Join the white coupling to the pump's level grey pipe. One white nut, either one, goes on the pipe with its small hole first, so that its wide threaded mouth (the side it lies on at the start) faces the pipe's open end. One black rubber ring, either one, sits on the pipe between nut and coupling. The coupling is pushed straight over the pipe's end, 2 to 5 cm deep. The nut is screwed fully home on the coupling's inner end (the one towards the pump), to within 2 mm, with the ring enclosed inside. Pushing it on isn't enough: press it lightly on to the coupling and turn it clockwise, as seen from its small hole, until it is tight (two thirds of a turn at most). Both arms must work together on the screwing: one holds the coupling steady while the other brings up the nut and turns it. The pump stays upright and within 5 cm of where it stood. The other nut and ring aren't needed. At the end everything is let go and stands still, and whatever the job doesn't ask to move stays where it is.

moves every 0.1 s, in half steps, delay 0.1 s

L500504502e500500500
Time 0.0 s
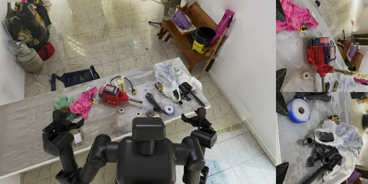C559 R595785381477559577596502527095e585774263 L404752357533558575592499460095e416763261

L501516510498502502500e502502498
L507536520498504506500e506502496
L514554533495506508500e511504493
L525568540495508508500e513504491
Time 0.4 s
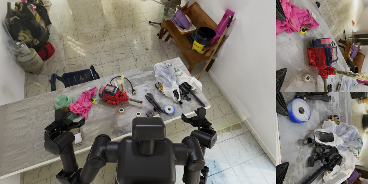C559 R595785381477559577596502527095e585774263 L404757362531560574591503459095e417763260

L535576546497510508500e517506489
L549584549498510506500e521506487
L563588552502510506500e523506485
L579590553506510504500e527506480
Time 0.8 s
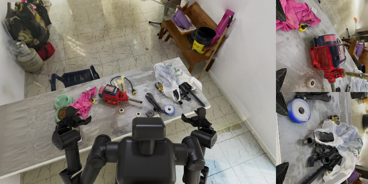C559 R595785381477559577596502527095e585774263 L412773373530561573589510455095e420764258

L595588548506510498500e527506480
L607580545508510495500e527504482
L616570540513506491500e530504478
L620562532513502487500e532502476
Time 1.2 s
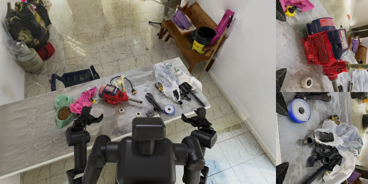C559 R595785381477559577596502527095e585774263 L431787384534554577587514452095e426765254

L623552520511500485500e530502478
L617540514511498483500e530500478
L610530507511494481500e528498478
L596524500507492482500e525498480
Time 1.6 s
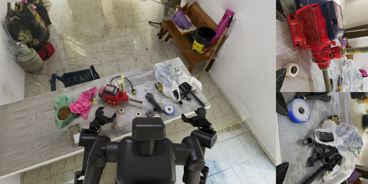C559 R595785381477559577596502527095e585774263 L450794389536543583589510456095e431766250

L583518493505494482500e521498481
L567510494505494484500e517496485
L549510493501494488500e513498489
L532506494501498492500e509498493
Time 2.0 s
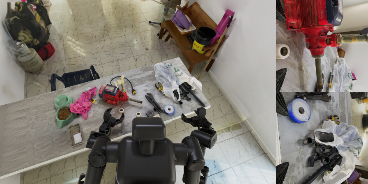C559 R595785381477559577596502527095e585774263 L465796389535535587593501463095e435765247

L516502495e504498496
L504502496
hold
hold
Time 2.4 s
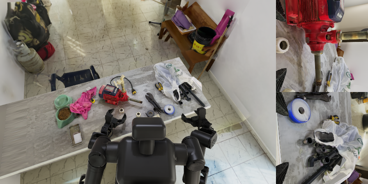C559 R595785381477559577596502527095e585774264 L467797388535534587593500463095e436765246

hold
R486498507502494500500e502502504
R448492529506480502500e509504519
R394486553510462507500e521506541
R345478564514444507500e530508560
R310474556516428505500e535506576
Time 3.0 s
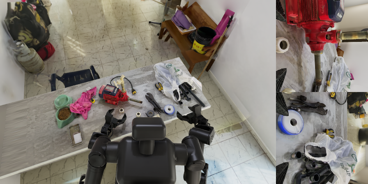C559 R575782389455553572586503551095e588774270 L467797388535534587593500463095e436765246

R287476532516418503500e540500587
R285484502516412501500e546494593
R302500469512410497500e548484595
R334522439509412493500e548476595
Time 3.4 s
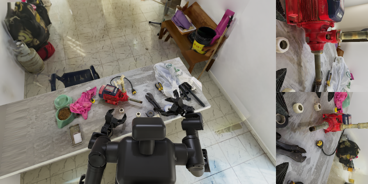C559 R536779391421545542546498589095e595774285 L467797388535534587593500463095e436765246

R371538419505416490500e546470589
R418554412501426488500e545464581
R457562415497436486500e541462571
R491564425495446484500e536462560
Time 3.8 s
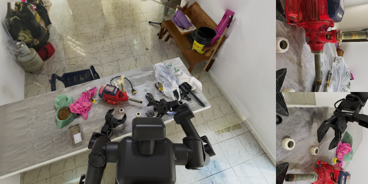C559 R510789370414550488483495598095e605767302 L467797388535534587593500463095e436765246

R512554443495458486500e531466548
R521542461497470488500e524472534
R517526479499484492500e515482519
R509510493500494498500e508492507
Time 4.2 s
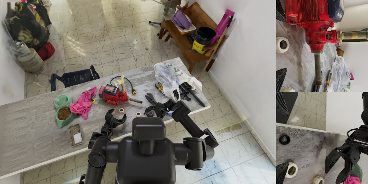C559 R512798361424556468461500592095e610762310 L467797388535534587593500463095e436765246

R504502498
hold
hold
hold
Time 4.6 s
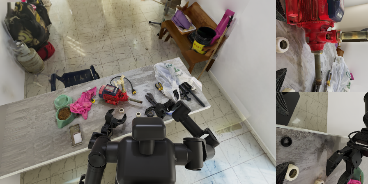C559 R513798361424556467460500592095e610762310 L467797388535534587593500463095e436765246

R498508504498500500460 L502508504500500500461
R494512506500500500460 L504514506500500500461
R492512505500500500460 L501516508500498500467e473498512
R492510505500500500474 L499512508500500500483e465494514
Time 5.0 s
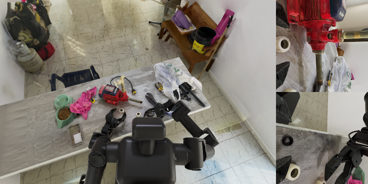C559 R512800361424556467460500592058e609762311 L467798389534534588593499464060e435765247

R492510503500500500487 L504514504500502502494
R494508502500500500493 L502512506
R494508500 L502510506e481500511
R494508500 L500508506e477498513
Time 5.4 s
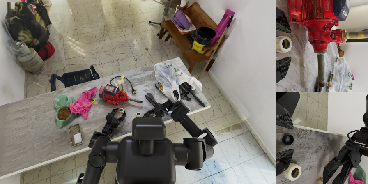C559 R511801362424556467460501592046e608762311 L468801390535534587593499463055e432765248

R494508500 L502508506
R496508500 L502508506
R496506500 L500506504
R496506500 L500506504
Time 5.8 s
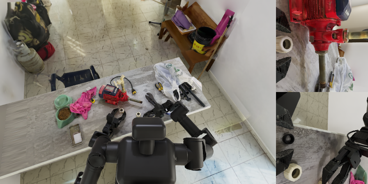C559 R511803362424556467460500592046e608763311 L468802390535534587593499463055e429765250

R496506498 L500506504e485498509
R496506498 L500504504e483498509
R498506498 L500504504
R498504498 L500504504
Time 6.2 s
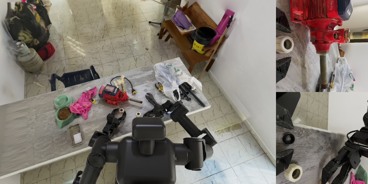C559 R510804362424556467460500592046e607763311 L468803391535534587593500463055e428765251

R496506498 L500504504
R496506498 L500506504
R496506498 L500506506
R496506500 L500504506
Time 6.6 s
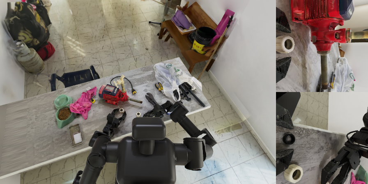C559 R510805362424556467460500592046e607763311 L468804391535534587593499463055e428765251

R496506500 L500502504
R496504498 L500504504
R498504498 L500506504
R498504498 L500504504
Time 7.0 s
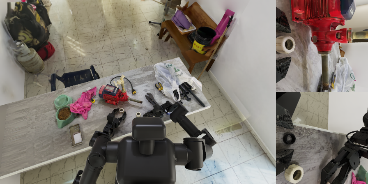C559 R510806362424556467460500592046e607763311 L468805391535534587593500463055e428765252

R498502500500500500460 L500500502500500500460
R498502500500500500460 L500498502500500500460e492498505
R498502500500500500465 L500500502500500500460e490498505
R498500500500500500475 L500500502500502502463
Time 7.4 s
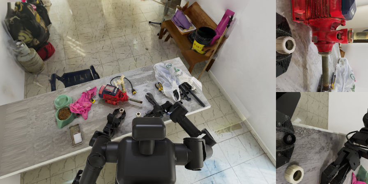C559 R510806361424556467460500592025e607764311 L468805392535534587593499463038e427765252

R498500500500500500475 L500500502500500500463
R498500500500500500476 L500500502500500500463
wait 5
R500478500514492505490 L498482500492494493490
R500454500528484508490 L498464500483488487490
R508450507532480508490 L498450504483486485490
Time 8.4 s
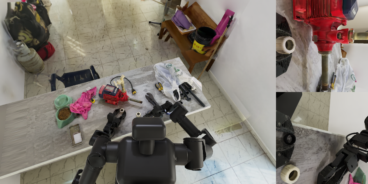C559 R509802361424557468455491589025e607763312 L469804391534540586594492467038e429766253

R513456515532478506490 L497446508485484485490
R519468523532480506490 L505458508483484485490
R522476530532480506490 L513464511485484485490e530528536
R524484528528482504490 L515472511487486485490e524524538
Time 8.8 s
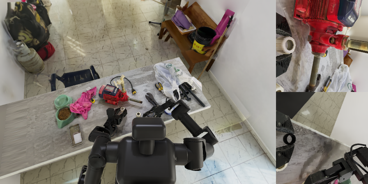C559 R511795364426560469443469576025e609760314 L473797391530548583595476480038e436771257

R522486528526484504490 L515480509489488489490
R521490523520486503490 L511484509491488491490
R520492525518486503490 L515484509491490489490e524516532
R518490527522486505490 L516488507489488489490e518514535
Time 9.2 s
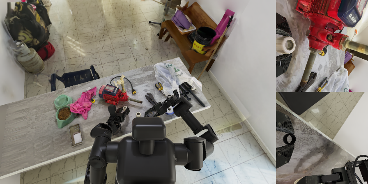C559 R515793368428563470435456562025e609758318 L478794391528553580594466489038e443775264

R516490525520486505490 L512494507489490491490
R518490525520486503490e504478528 L520494507489490489490
R518490527522486503490e504476530 L517494509489488489490
R522492528520486501490 L520494507489488487490e520508529
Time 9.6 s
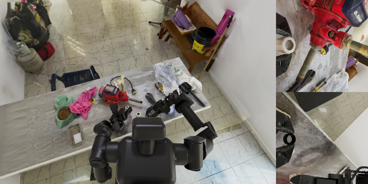C559 R518791372429564472431445547025e608756323 L483794392527559576591459499038e450778270

R520494525520486503490 L520496507489488487490e504506526
R516492525520486505490 L526502504487490489490
R518494527520486503490 L532496504487490489490
R516492527520486503490 L532496506487492489490e500504524
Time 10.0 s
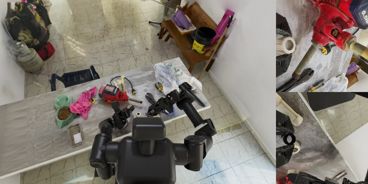C559 R522791376430566473429438533025e607753327 L486794392525563573588453510038e454779275

R514492525520484503490e494474532 L532498506489492487490e493502522
R515494523520484503490e496472532 L528500504489492489490
R518494525522486501490 L530500500487492489490
R516494525522486503490 L532496504487490487490e499502520
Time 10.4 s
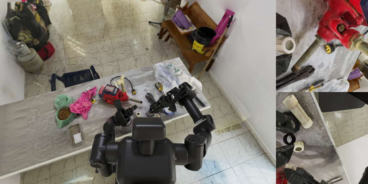C559 R525790380431568475428433515025e605750333 L492794393526568568583448520038e455780279

R513492523520484505490 L532498502487490487490e495502518
R511492523520486505490 L532500502489492489490
R509494521520486503490 L532498502489492489490
R509494521520484503490 L534496502487490487490e499500520
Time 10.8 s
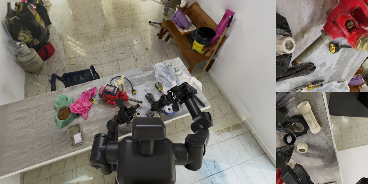C559 R528790384432570477429430496025e601746338 L498794393527572564576444532038e456780283

R509494521520484503490 L532498502487490487490e495500522
R509494519520484503490 L532500502487492489490
R523496522524480502490e554390532 L530498502487492489490
R528498524528476502490e542406525 L532496504487490487490e498500524
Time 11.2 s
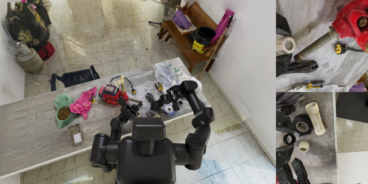C559 R526789386432570479432429481025e603738343 L505794393529577557568441544038e457780287

R530498526532472502490e533428516 L532498504487490487490e494500526
R528496526530474502490e526448508 L526500504489492491490
R523494522530472502490e524460502 L524498504489492489490
R515494517528474502490 L526498506487490487490e498498524
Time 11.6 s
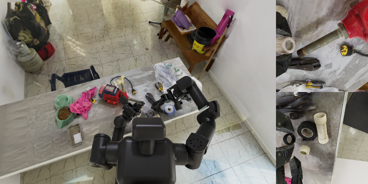C559 R530791390434573481438433459025e607729345 L510794394532579552559441555038e458780292

R507496509522480501490 L524498506487492489490e492498526
R504500504518482501490 L520498507489492491490
R504502504518484501490e522470495 L518500507489490489490
R502502504518484501490e522466495 L518500507489492489490e484496527
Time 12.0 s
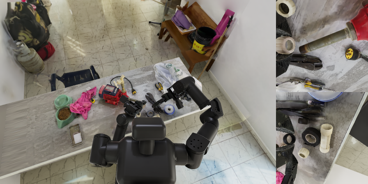C559 R529790391435574482447439441025e611725345 L514794395535581546550442564038e458780296

R512504503512490499490 L510500505492496493490e468496526
R506502504512490499490 L503500508492494495490
R504502504516486501490 L507500509491492491490
R500502502516484501490 L507500511491492491490
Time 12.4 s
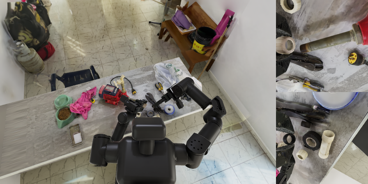C559 R530791393436576484453446430025e613722344 L516794396538582542543444570038e454779301

R504502502510490501490 L506500506492494493490e474492526
R502502502508490501490 L501500508494496496490e470492526
R502502504510490501490 L499500510494496494490
R500500502510492501490 L499500510494494494490
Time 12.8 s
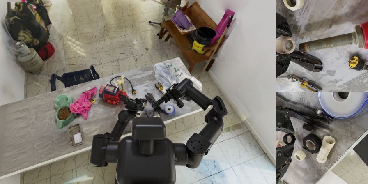C559 R530792393437576485459451423025e615721343 L517794397541583539538446575038e450777306

R502500502510492501490 L497500510494494494490e479492521
R504502502508492501490 L495498512494494496490e468488528
R502502500508494501490 L493500510496496498490
R502500500506496500490 L500498506
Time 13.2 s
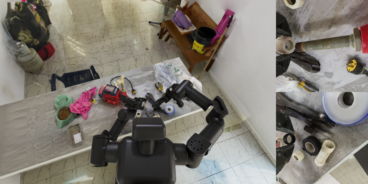C559 R531793394438577486464456418025e616721342 L517795399542583537534448579038e447776309

R502500500504496500490e504490498 L498502506496496498490e475490520
R502502502504496500490 L495500510496494496490e466486526
R504500504506494500490 L497498508498498498490
R502500502506494500490 L500500506496498498490
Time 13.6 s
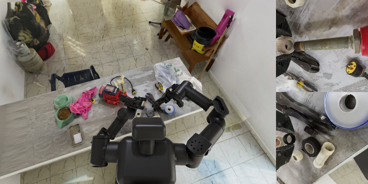C559 R531793394438577487468459415025e617720342 L517795400544583535531450581038e442774312

R502500500506496500490 L498500506496496498490
R502500502506496500490 L497498508496496496490e470484524
R504500502506494500490 L497498508496496496490e460480529
R502500500506494500490 L493498510498496500490
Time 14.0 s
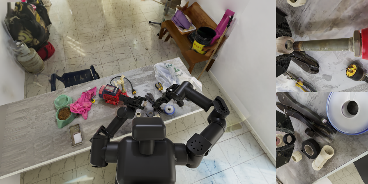C559 R531793394438577488470462412025e617720341 L517795400545583533527452583038e440773315

R502500502506496500490 L502498506496496496490
R502500502504496500490 L502500504e479486517
L498498506e477486517
L496496504
